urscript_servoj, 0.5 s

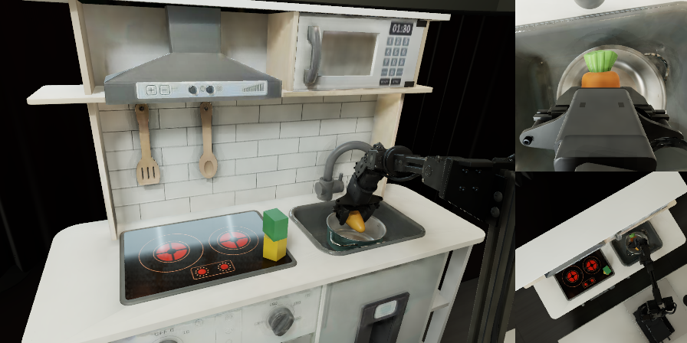R joints -23 10 8 5 52 -14, 359 -139 12, 35 -7 -93, -20 -98 0, 36. Camera -99 290 356, 84 -39 -39, -41 -91 3
servoj([-0.3968, 0.1694, 0.1374, 0.0833, 0.9043, -0.2358])
rq_move(77)

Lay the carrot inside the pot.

servoj([-0.4156, 0.2692, 0.1999, 0.0785, 0.7812, -0.2375])
rq_move(15)
